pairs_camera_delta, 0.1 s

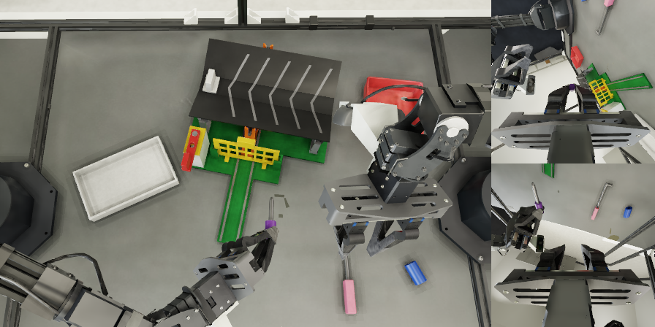R 144 106 514, -19 72 66, 96 -2 30, 39. L 32 105 581, 71 -47 52, -44 29 85, 14. Camera 780, 0 -30 -95

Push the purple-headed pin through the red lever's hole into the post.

R: position x=+14 y=+20 z=+25 rotation rx=+2.3 ry=+4.8 rz=+0.5 grip=+1 | L: position x=-6 y=-10 z=+7 rotation rx=-4.6 ry=-1.9 rz=+2.2 grip=-14
